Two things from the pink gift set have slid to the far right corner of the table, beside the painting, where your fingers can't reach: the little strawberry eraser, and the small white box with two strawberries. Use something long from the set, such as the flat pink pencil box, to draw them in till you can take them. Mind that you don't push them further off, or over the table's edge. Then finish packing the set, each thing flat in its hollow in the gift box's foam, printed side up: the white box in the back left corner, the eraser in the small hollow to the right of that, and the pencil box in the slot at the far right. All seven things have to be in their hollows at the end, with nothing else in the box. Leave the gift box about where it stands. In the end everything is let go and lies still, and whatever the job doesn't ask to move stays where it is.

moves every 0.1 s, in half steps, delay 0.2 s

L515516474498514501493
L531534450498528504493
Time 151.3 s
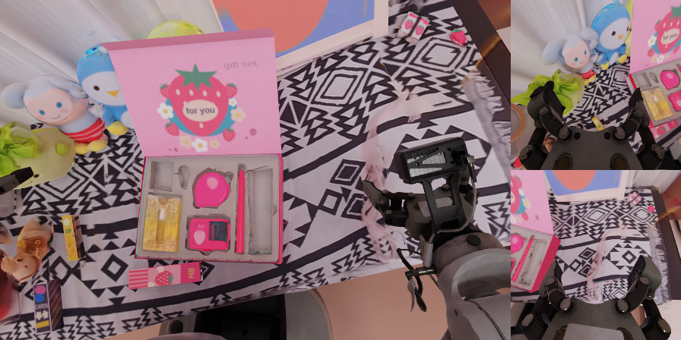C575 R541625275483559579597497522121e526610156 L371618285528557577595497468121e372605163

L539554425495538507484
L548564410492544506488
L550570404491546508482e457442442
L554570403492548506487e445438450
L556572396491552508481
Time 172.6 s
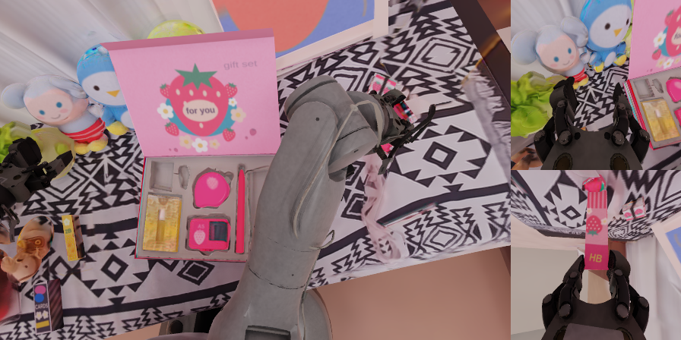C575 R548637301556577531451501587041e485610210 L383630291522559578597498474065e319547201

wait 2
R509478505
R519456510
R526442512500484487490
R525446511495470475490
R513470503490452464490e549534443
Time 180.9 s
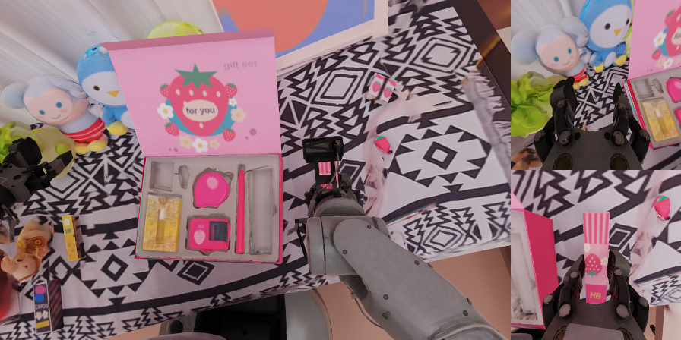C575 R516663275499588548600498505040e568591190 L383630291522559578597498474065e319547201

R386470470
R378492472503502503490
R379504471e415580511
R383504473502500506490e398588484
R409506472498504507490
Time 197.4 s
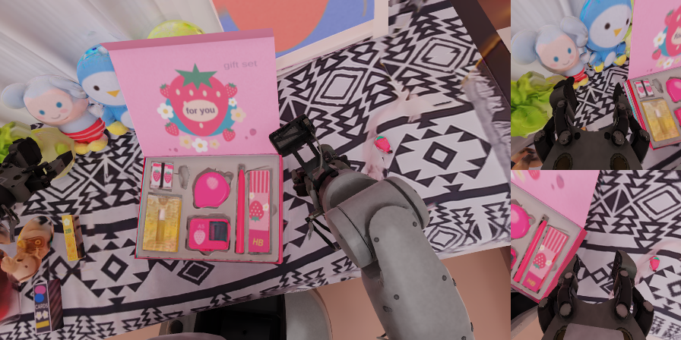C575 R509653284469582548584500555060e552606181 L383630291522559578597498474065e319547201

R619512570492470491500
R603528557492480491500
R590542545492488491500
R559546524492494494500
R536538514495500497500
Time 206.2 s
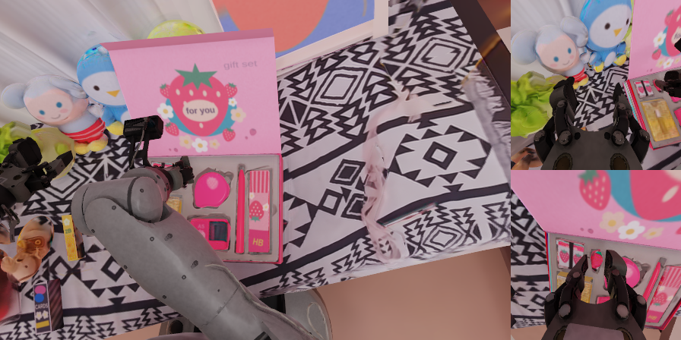C575 R437657284497590544599498512030e494615203 L383630291522559578597498474065e319547201

R526426475526498507500e513516429
R523446475518500506500
R519460482513500503500
R509480492508500501500e494502468
R502494496e487500475
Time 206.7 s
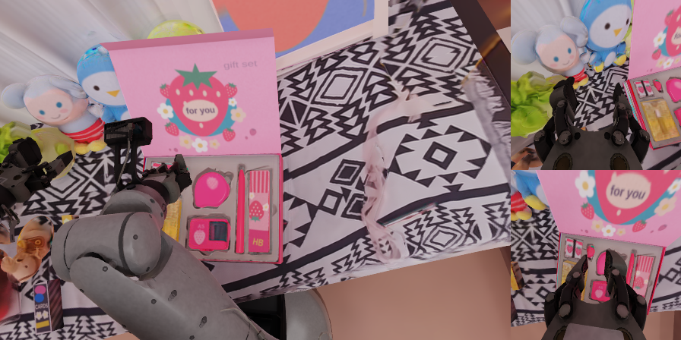C575 R442638281494580560599499512030e497617193 L383630291522559578597498474065e319547201

R496502495
hold
hold
hold
hold
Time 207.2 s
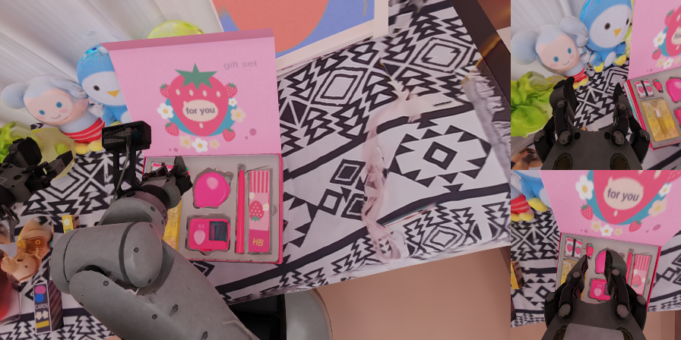C575 R443637280494578562599498512030e496617190 L383630291522559578597498474065e319547201

hold
hold
hold
hold
hold
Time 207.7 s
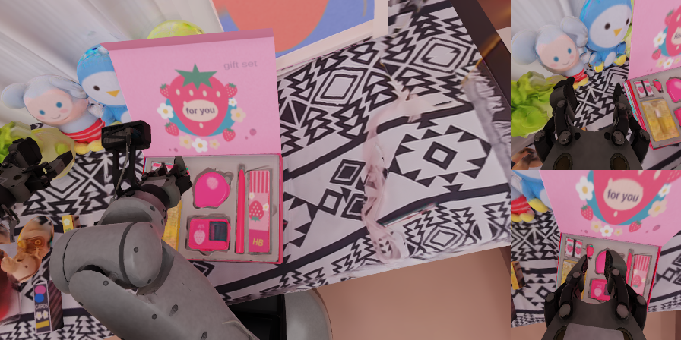C575 R443637280494578562599499512030e496617190 L383630291522559578597498474065e319547201

hold
hold
hold
hold
hold
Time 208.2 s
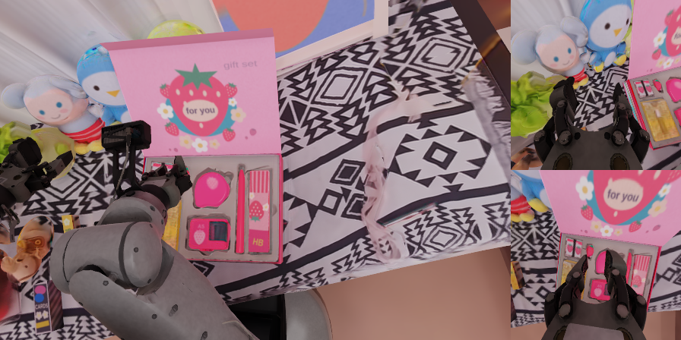C575 R443637280494578562599499512030e496617190 L383630291522559578597498474065e319547201

done
